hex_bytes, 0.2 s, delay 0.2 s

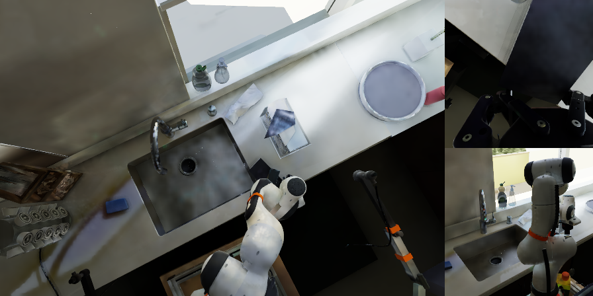R 300 1302 -20, 8 100 -5, 39 2 92, 77. Camera 1332, 0 99 14, 100 0 0

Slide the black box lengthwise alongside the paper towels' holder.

7F88027FA800800800203
